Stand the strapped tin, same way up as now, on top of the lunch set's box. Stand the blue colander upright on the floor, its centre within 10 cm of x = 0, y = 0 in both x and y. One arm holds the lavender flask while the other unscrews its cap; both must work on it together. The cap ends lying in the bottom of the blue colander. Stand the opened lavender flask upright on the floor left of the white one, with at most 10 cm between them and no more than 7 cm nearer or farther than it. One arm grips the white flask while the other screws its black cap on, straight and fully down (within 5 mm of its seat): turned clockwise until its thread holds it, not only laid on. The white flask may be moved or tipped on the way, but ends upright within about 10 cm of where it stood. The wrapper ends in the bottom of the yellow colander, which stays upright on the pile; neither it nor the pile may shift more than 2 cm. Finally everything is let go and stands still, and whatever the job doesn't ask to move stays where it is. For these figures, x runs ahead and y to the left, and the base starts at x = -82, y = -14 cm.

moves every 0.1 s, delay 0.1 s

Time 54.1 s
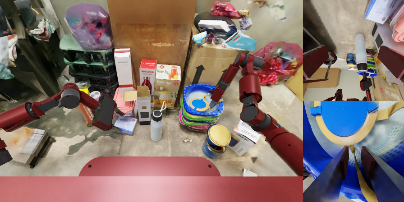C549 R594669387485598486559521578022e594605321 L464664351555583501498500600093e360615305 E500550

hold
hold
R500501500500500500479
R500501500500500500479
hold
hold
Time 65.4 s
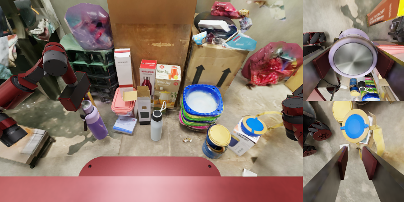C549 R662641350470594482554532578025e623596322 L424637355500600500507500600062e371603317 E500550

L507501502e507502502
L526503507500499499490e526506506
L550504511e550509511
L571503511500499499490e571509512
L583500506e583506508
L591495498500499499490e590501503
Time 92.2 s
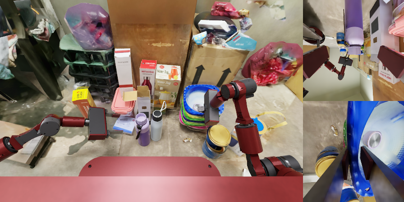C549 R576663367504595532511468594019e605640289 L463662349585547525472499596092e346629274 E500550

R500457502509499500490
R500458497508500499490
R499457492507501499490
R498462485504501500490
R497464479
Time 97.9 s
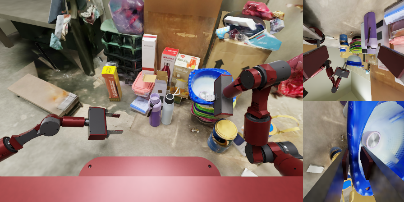C549 R572638362505590543510456589018e600637302 L459666350585547526472499596092e343633274 E500550

B493488521
B493489522
B493489522
B492489521
B492489521
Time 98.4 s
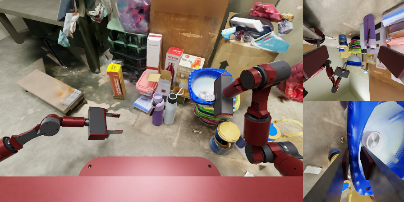C549 R572633360505590543511456589018e599632300 L459662350585547524473499596092e341629275 E500550

B492489521
B492489521
B492489522
B492489522
B492489522
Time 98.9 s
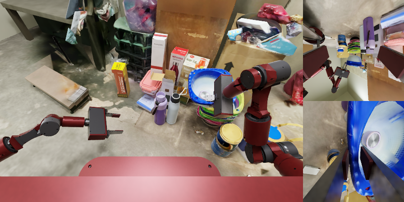C550 R570634360505590543512456589018e597633299 L457662349585547524473499596092e339629275 E500550

B492489522
B492489521
B492489521
B492489521
B494492515
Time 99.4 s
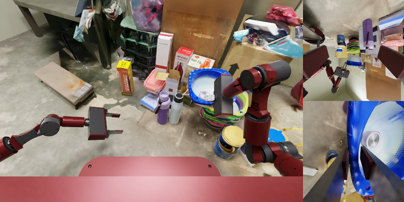C549 R574634360505590543511456589018e602633300 L462662349585547525472499596092e345629274 E500550

B496495510
B498497506
hold
hold
hold
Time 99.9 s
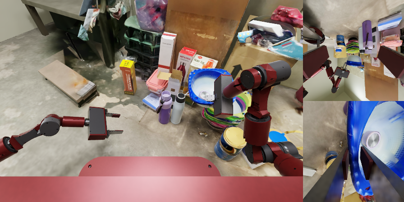C550 R575634361505590543511456589018e603633301 L463663350585547525473499596092e345629275 E500550

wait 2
R499499501500498499490e501498502
R495496502500494499490e506496505
R490493504501489498490e512492508
R487492504502484497490e517489511
R485491502502480496490e522486513
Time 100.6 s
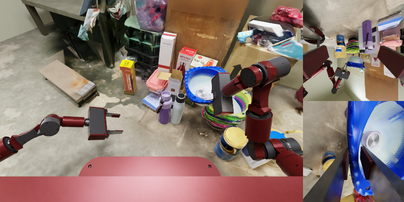C550 R572632362501589545499455589018e606630304 L463663350585547525473499596092e345629275 E500550

R485492499501478496490e524483514
R486493496500476495490e527480515
R488495492498476495490e528478514
R491497488497477495490e527478513
R495498485496479496490e527477511
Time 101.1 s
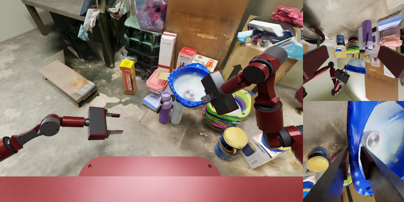C550 R563628359489590542458457580018e620621310 L463663350585547525473499596092e345629275 E500550

R498500483494481497490e525479509
R500501483494484497490e522481507
R501500485495487498490e518484505
R503500489496491498490e513488503
R502500493498495499490e508493502
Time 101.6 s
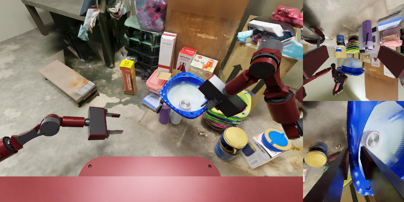C550 R563629350483594529432468566018e631611314 L463663350585547525473499596092e345629275 E500550

R501500497e503498500
hold
hold
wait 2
R499501499499498500490e499500500
R497504497498494499490e498502500
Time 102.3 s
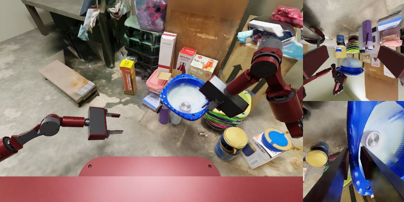C550 R563628349483595527430469564018e633610315 L463663350585547525473499596092e345629275 E500550

R494507494496488499490e496504499
R491509491495482500490e496506498
R489510489494478501490e495507497
R488511487494477501490e494508497
R487511487494476502490e494508497
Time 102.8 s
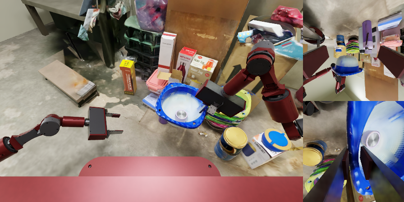C550 R559633344477597511411474538018e631612314 L463663350585547525473499596092e345629275 E500550

R487510487495476504490e494508497
R488508488496478505490e495508496
R490506490496481504490e495506497
R492505492497486504490e496505498
R495503495498492503490e498504498
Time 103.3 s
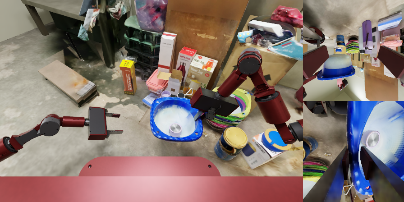C550 R554637339470595495405470506018e628615313 L463663350585547525473499596092e345629275 E500550

R498501498499497501490e499501499
hold
hold
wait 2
R496507503500500501490e499503498
R486526511498500503490e496511494
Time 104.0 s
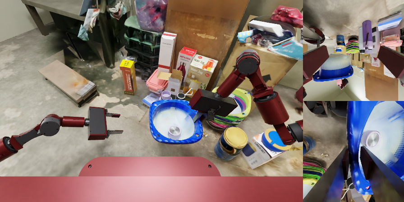C550 R552638339467594492405467502018e627618311 L463663350585547525473499596092e345629275 E500550

R478552520497501505490e492519488
R477577525497502504490e489525483
R483595525e487527480
R492606519500501499490e486528478
R504602511502500496490e489524479
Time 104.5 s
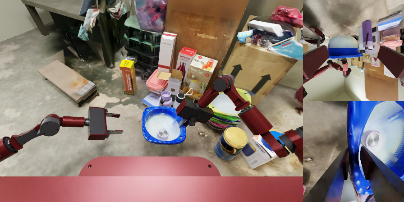C550 R543674351462592490407462504018e623627305 L463663350585547525473499596092e345629275 E500550

R511587502502499495490e491519482
R509553499502499496490e494512488
R504520498e498505496
R500503500
hold
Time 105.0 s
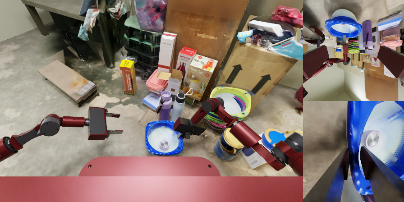C550 R546705351468595492405469502018e620635297 L463663350585547525473499596092e345629275 E500550

hold
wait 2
R500500500500500500540
R500500500500500500540
R500501500500500500540
R500500500500500500529
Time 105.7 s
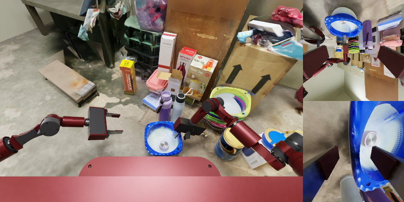C550 R546705351468594492405468502064e620634298 L463663350585547525473499596092e345629275 E500550

R500500500500500500516
hold
hold
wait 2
R507483503
R514466507
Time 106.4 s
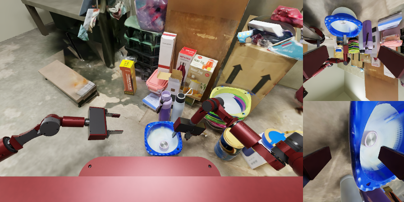C550 R546702352468594492405468502087e621633299 L463663350585547525473499596092e345629275 E500550

R519465516
R522470522
R521471526
R521472527
R512484516
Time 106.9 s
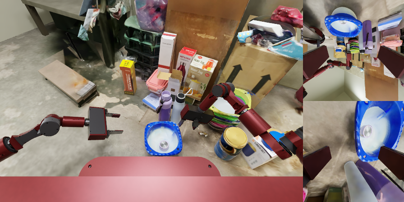C550 R557685363468594492405468501087e625626305 L463663350585547525473499596092e345629275 E500550

R503496504
hold
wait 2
R501502499500501499500e500500500
R503507499499503497500e499501499
R507513498498506494500e497502499
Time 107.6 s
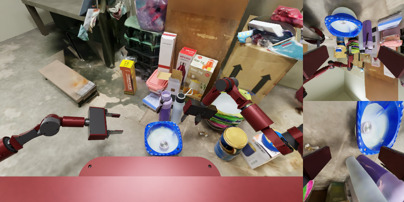C550 R558683365468595493405468503087e626624307 L463663350585547525473499596092e345629275 E500550

R510518497498510491500e497504498
R512522496499512489500e496505497
R515524496499514487500e496505497
R518526496500516486500e495505497
R520527497502517485500e494506496
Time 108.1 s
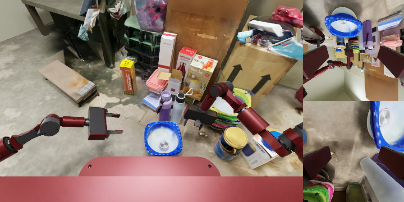C550 R565695364486599495404488527087e624626306 L463663350585547525473499596092e345629275 E500550

R522527497503518484500e494507496
R522524498505518484500e493507496
R522522499508519484500e493507496
R521519500509518485500e494507496
R520515502510517486500e493506496
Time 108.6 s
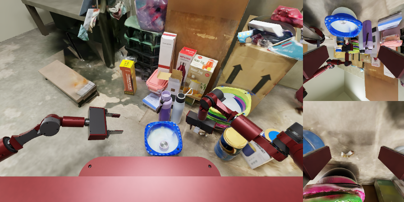C550 R578707363516599505421510560087e621629304 L463663350585547525473499596092e345629275 E500550

R518512502512516488500e494506496
R517509503513514490500e495506495
R515507504512513491500e494506496
R511505504512511492500e493504497
R509503504511509494500e495504498
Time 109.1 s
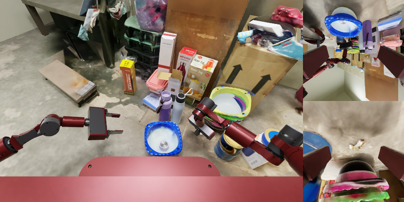C550 R588713364541589519446506584087e618632301 L463663350585547525473499596092e345629275 E500550

R507501504509506496500e497503498
R504501503507504497500e497502498
R502500502504503498500e497502499
Re498501500
hold
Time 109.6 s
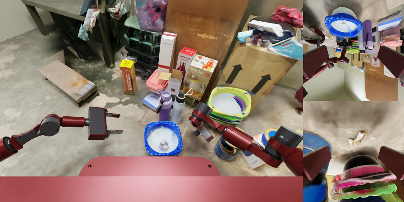C550 R589713366546585526452500588087e615633300 L463663350585547525473499596092e345629275 E500550

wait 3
R501504502e497501501
R502514506500504500500e488501502
R503525510500508500500e477501504
R505529511500510500500e471500505
R507529508500510500500e470500504
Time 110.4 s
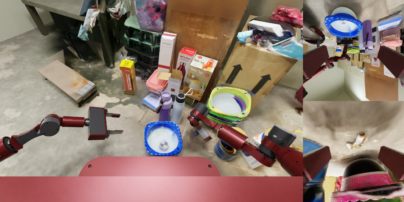C550 R591723369549585520462500592087e609634301 L463663350585547525473499596092e345629275 E500550

R507524505500508500500e474500503
R504515502500505500500e483500502
R501506500e493500501
hold
hold
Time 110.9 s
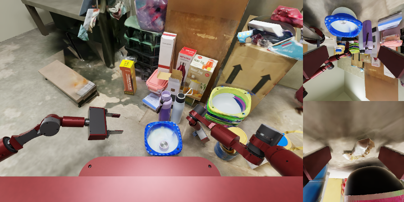C550 R594730370551585516469500595087e600633302 L463663350585547525473499596092e345629275 E500550

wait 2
R500500501500500500495
R500500500500500500495
R500500500500500500495
R500500500500500500495
R500500500500500500495
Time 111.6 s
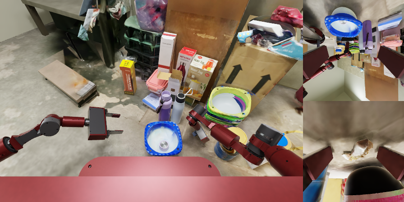C550 R594730370550585516469500595080e600633302 L463663350585547525473499596092e345629275 E500550

R500500500500500500495
R500500500500500500495
R500500500500500500495
R500501500500500500495
R500500500500500500495
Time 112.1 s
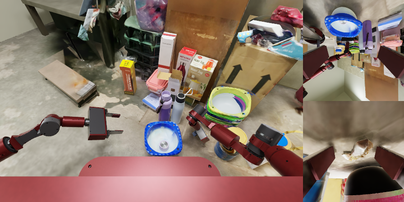C550 R594730370550585516469500595072e600633302 L463663350585547525473499596092e345629275 E500550

R500500500500500500495
R500500500500500500495
R500500500500500500495
R500500500500500500495
R500500500500500500495
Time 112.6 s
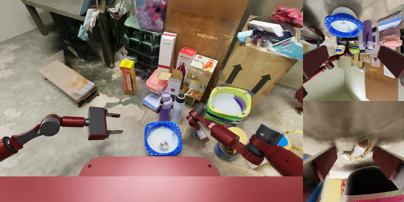C550 R594730370550585516469500595063e600633302 L463663350585547525473499596092e345629275 E500550

R500501500500500500495
R500501500500500500495
R500500500500500500495
R500500500500500500495
R500500500500500500495
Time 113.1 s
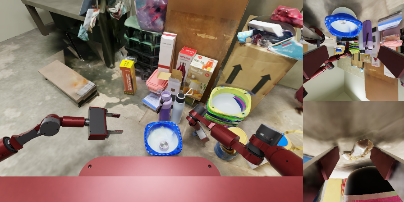C550 R594730370550585516469500595055e600633302 L463663350585547525473499596092e345629275 E500550

R500500500500500500495
R500500500500500500495
R500500500500500500495
R500500500500500500495
R500501500500500500495
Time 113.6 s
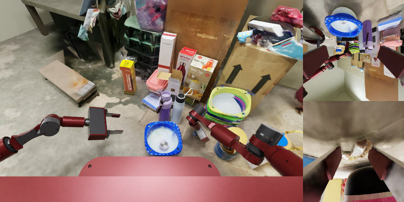C550 R594730370550585516469500595047e600633302 L463663350585547525473499596092e345629275 E500550

R500501500500500500495
R500500500500500500495
R500500500500500500495
R500500500500500500495
R500500500500500500495
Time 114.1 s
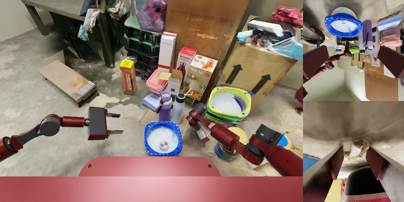C550 R594730370550585516469500595038e600633302 L463663350585547525473499596092e345629275 E500550

R500500500500500500495
R500500500500500500495
R500501500500500500495
R500501500500500500495
R500500500500500500495
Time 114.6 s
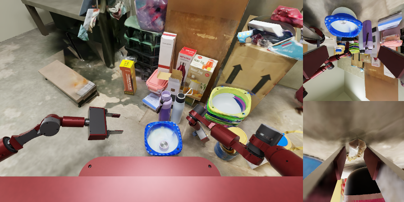C550 R594730370550585516469500595030e600633302 L463663350585547525473499596092e345629275 E500550

R500500500500500500495
R500500500500500500495
R500500500500500500495
R500501500500500500495
R500500500500500500495
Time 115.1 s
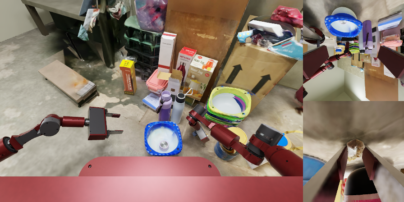C550 R594730370550585516469500595026e601633303 L463663350585547525473499596092e345629275 E500550

R489481496500500500507
R478462493
R476457493
R474457493e495503497
R477456493e492505494
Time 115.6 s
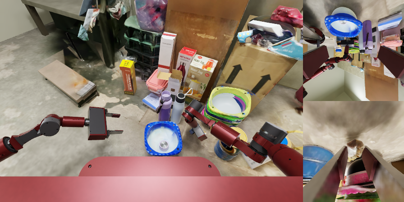C550 R585714368550585517469500595026e603632304 L463663350585547525473499596092e345629275 E500550

R480455493
R486453496499500504500
R490450498498500507500
R494450499498500507500e509492507
R497449499498500507500e507492507
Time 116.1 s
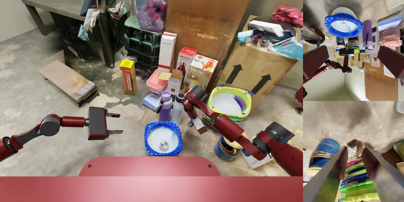C550 R575686365543589514469500595026e605629306 L463663350585547525473499596092e345629275 E500550

R497449500498500508500
R498449501497500508500
R509453507498500507500
R518457513498500507500
R528463519498501507500e516484510
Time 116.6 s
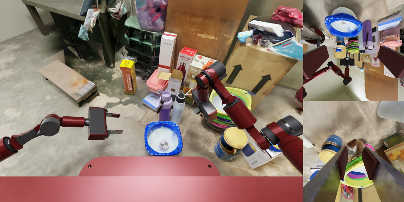C550 R577662366532594511468500595026e609622312 L463663350585547525473499596092e345629275 E500550

R534470523498501506500e516486508
R535472524498501506500
R536472524499501506500
R537471525499500506500
R535471524499500506500
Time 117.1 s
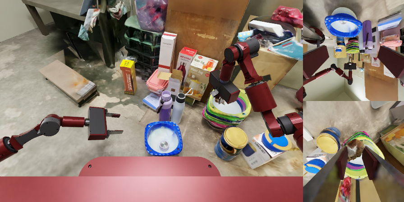C550 R595646378521598507469500595026e619612318 L463663350585547525473499596092e345629275 E500550

R520484514499501503500e503489506
R505496503e494501501
hold
hold
hold
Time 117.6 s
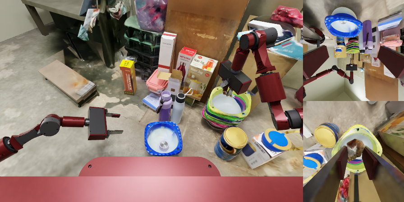C550 R603640384517598506470500595026e622607320 L463663350585547525473499596092e345629275 E500550

hold
R501506503500499501500e501501499
R505519511499496503500e501503498
R510535519498493504500e501505497
R515551522497492505500e501507496
R520562522497491505500e501508495
R525568518498491504500e501509494
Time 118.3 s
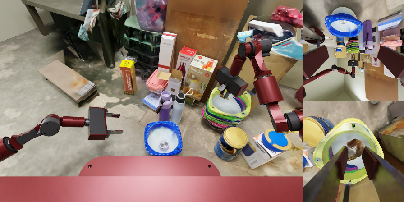C550 R607657392510599504458500591026e622609319 L463663350585547525473499596092e345629275 E500550

R527567512499492504500e502509494
R526561505499493503500e502508494
R523549500500495501500e501506496
R514529498e501505497
R505511498e500501500
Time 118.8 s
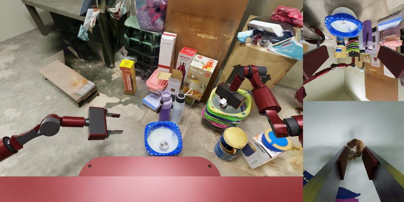C550 R620688396505600503446500584026e623613316 L463663350585547525473499596092e345629275 E500550

hold
hold
hold
hold
R500501500499499500520
R500501500500499500520
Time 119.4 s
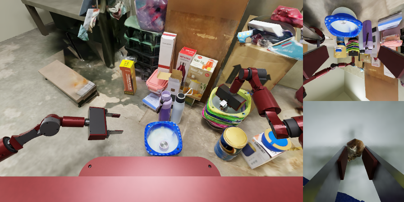C550 R621690396505600503446500584033e623614315 L463663350585547525473499596092e345629275 E500550

hold
hold
hold
hold
R501476501
R501453501
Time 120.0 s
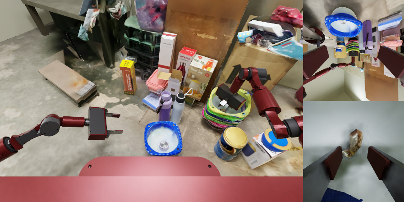C550 R621686396505600503445500584045e624612316 L463663350585547525473499596092e345629275 E500550

R501445501
R500446498
R497448493
R493449488
R490451482e497499501
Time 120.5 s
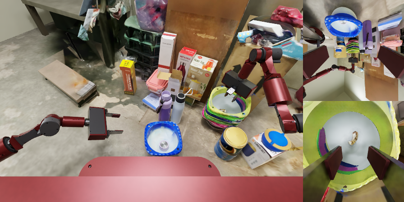C550 R620660394505600503445500584046e628608317 L463663350585547525473499596092e345629275 E500550

R488452478e494501501
R492475487
R498494497
hold
hold
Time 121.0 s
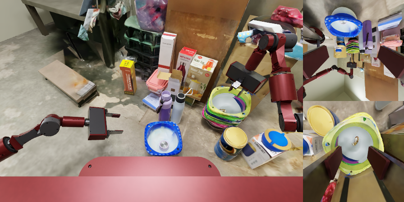C550 R616644388505600504445499584046e627607318 L463663350585547525473499596092e345629275 E500550

hold
hold
hold
hold
hold
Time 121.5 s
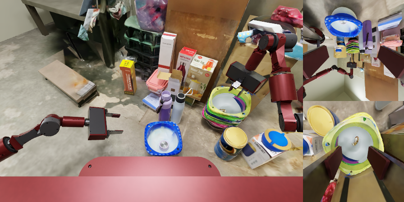C550 R616644388505600504445499584046e627607318 L463663350585547525473499596092e345629275 E500550

hold
hold
hold
hold
hold
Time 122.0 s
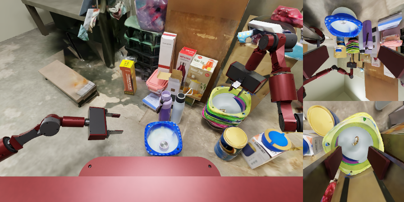C550 R616644388505600504445499584046e627607318 L463663350585547525473499596092e345629275 E500550

done
